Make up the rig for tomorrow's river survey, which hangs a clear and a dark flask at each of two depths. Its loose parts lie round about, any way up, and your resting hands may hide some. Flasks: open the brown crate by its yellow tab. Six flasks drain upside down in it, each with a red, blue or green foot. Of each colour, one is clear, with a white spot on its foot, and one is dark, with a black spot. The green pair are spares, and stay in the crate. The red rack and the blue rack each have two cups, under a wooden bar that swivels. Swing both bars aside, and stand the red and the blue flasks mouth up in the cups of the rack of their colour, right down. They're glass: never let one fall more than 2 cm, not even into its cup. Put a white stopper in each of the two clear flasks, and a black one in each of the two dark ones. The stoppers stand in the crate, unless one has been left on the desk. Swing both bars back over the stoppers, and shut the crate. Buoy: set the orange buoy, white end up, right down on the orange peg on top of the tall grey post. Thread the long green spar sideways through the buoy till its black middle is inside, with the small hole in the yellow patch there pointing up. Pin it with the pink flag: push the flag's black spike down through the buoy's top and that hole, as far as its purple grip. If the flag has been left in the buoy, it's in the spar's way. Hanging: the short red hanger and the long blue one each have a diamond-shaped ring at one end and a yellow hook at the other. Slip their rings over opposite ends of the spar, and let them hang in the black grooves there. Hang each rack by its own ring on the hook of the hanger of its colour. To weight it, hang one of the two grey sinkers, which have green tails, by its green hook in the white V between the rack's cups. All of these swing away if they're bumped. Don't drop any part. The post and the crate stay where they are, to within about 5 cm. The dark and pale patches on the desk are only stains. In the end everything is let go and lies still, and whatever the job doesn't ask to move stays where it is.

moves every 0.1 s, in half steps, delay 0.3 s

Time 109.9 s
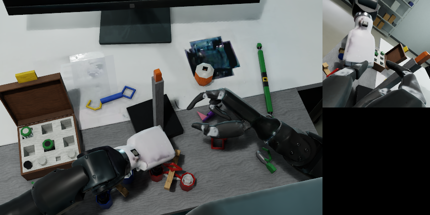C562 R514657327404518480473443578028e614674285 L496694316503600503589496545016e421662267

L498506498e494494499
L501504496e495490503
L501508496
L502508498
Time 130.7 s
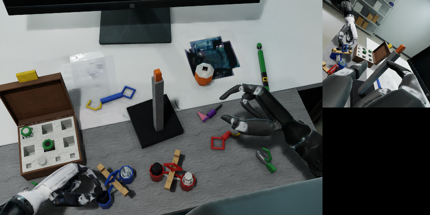C562 R529652329400508495491442581030e623675275 L463693299586549485509514599017e401665223

L496504501
hold
Le495490503
L500496502e495490503
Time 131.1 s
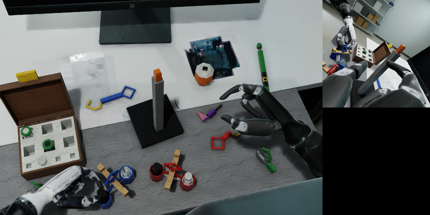C562 R529652329400508495491442581030e623675275 L464696299586548485510514599017e400664223

L498496502
L497494504
hold
hold
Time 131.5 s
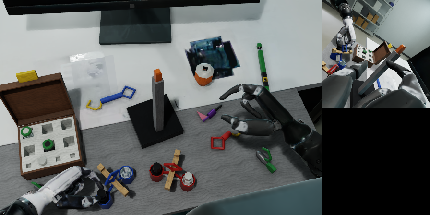C562 R529652329400508495491442581030e623675275 L464696299586548485510513599017e400663224

hold
hold
hold
hold
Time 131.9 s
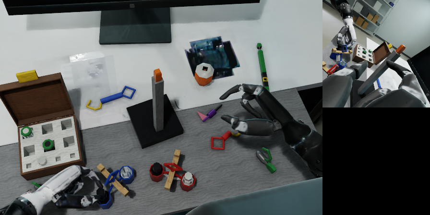C562 R529652329400508495491442581030e623675275 L463695299586548485510513599017e400663224

L502502498505500503500
L503502496513500505500
L501508494509500504500
L502512492
L501512496e493488503
L500510498e493484505
L498508498
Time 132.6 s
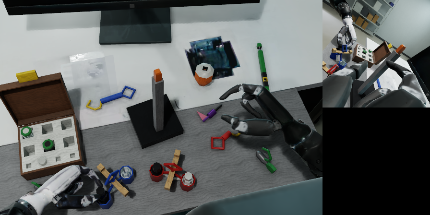C562 R529652329400508495491442581030e623675275 L463696300585551488509507599017e400663223

L498506500
L500508500
L500512500
L502514500
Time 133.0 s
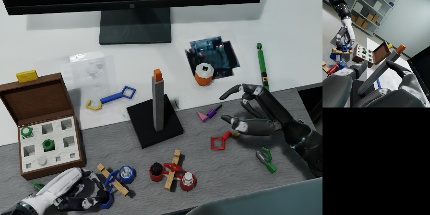C562 R529652329400508495491442581030e623675275 L464697299585551488510507599017e399661223

L502514498e497492505
L502510498e497490505
L500506498
hold
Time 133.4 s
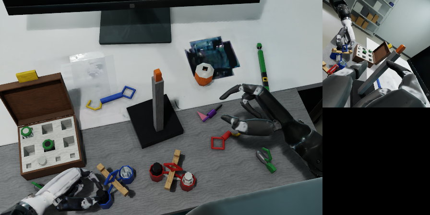C562 R529652329400508495491442581030e623675275 L463699299585551488509507599016e399661223

hold
hold
hold
L500502498500500500529
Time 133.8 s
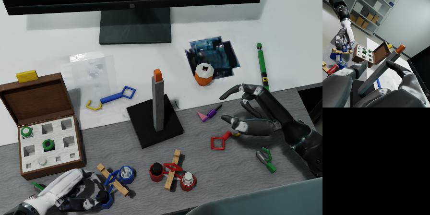C562 R529652329400508495491442581030e623675275 L464700299585551488510507599016e399661224

L500502498500500500529
L500502498500500500515
hold
hold
hold
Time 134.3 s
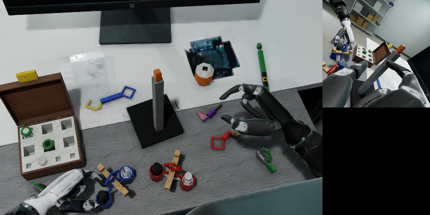C562 R529652329400508495491442581030e623675275 L464700299585551488510507599032e399660224

hold
L484490499
L468480498
L447470501505504507494
L435462507511508515494
L440468525522518531500
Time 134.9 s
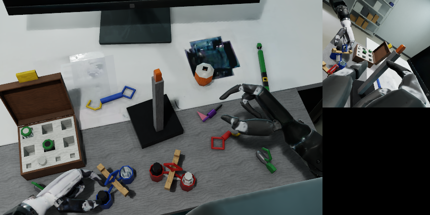C562 R529652329400508495491442581030e623675275 L463699299585551488510507599033e398659223

L449474539532528543500
L456478548533530549500
L458482549530528551500
L451484549526524554500
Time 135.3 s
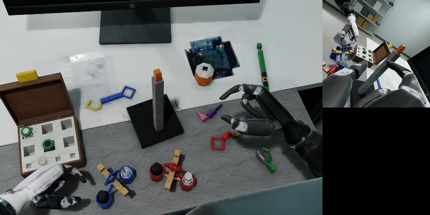C562 R529652329400508495491442581030e623675275 L452694301576563486519498598033e395652223

L445484550523522556500
L436484552521518557500
L430484553519516557500
L438494547513510547500
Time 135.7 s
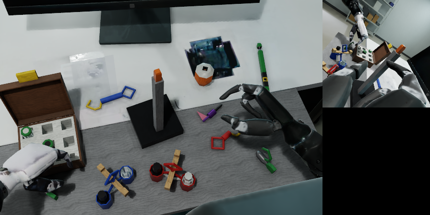C562 R529652329400508495491442581030e623675275 L442692309545589490539490591033e395647229

L445506540510506539500
L467528524505504526500
L485542511502502513500
L501532504
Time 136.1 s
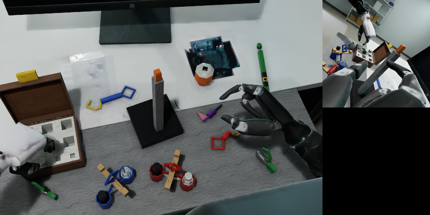C562 R529652329400508495491442581030e623675275 L428691318510600499550496587033e395643235

L504516499
L504504499
hold
hold
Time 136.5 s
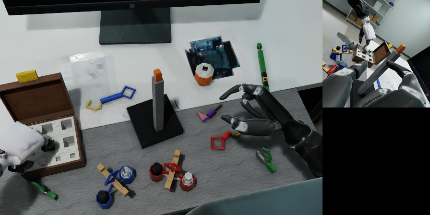C562 R529652329400508495491442581030e623675275 L424696320500600500551500586033e395644237

L503514505
L503526505
L504532501
L502530498
L502526498
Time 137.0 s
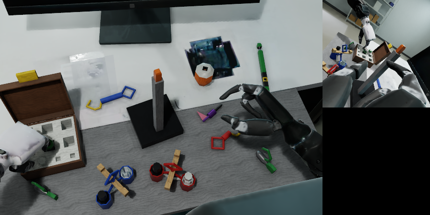C562 R529652329400508495491442581030e623675275 L425697321500600501551499586033e396645237

L502526498
L502518498e501498504
L502510498e499492504
L498504498500500502478
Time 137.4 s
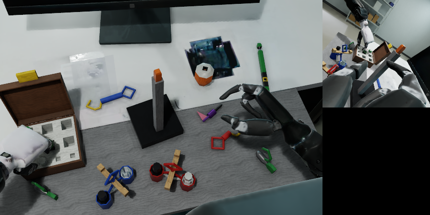C562 R529652329400508495491442581030e623675275 L425702321500600501551499586033e397648237

L500502500500500502477
L500502500500500500492
hold
hold
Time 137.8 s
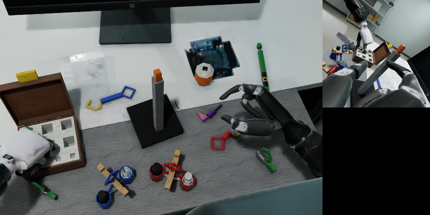C562 R529652329400508495491442581030e623675275 L425704321500600501552499586017e397647238

hold
L500488502
L500476502
L504456503
L511438506502504498500
L551438519507520497500
L586444530511532498500
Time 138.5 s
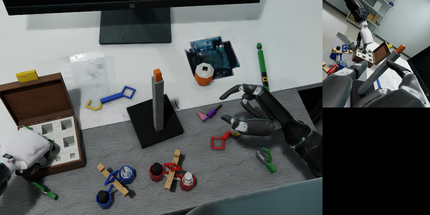C562 R529652329400508495491442581030e623675275 L425703320500600500551500586016e397647238

L613458529511542496500
L627470526511546496500e524496564
L623480517509548496500e526492564
L621480508509550498500
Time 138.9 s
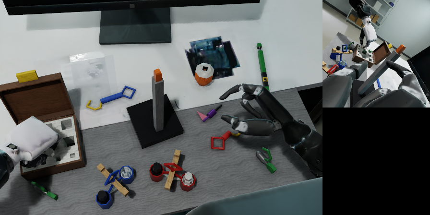C562 R529652329400508495491442581030e623675275 L435693323502600503562497579016e397643242

L617478495506552499500
L616478483504556501500
L600480467499558504500e536372585
L578476459498560512500
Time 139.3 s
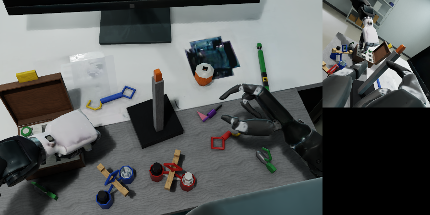C562 R529652329400508495491442581030e623675275 L458691325505600506583492555016e402641253

L541496468498550518500
L519522475498540518500e559414563
L505528487500522512500
L499520496499506506500
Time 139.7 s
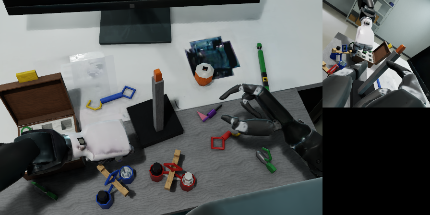C562 R529652329400508495491442581030e623675275 L475690317506600502597494522016e408627266

L502508500e518482514
L503506505e519478516
L502506502
L503502505
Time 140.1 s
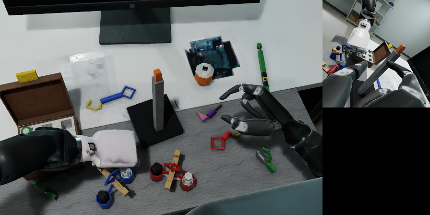C562 R529652329400508495491442581030e623675275 L477695314500600500600500509016e415618273

L504500503e513488509
L504500503e513488509
L504498503
L504496503
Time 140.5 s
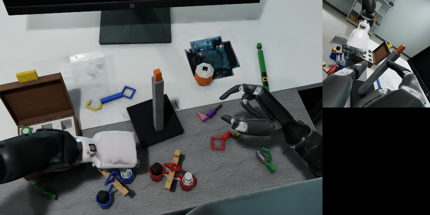C562 R529652329400508495491442581030e623675275 L476696314500600500600500509016e417616275

L504496503
L504496503
L504496503
L502498502
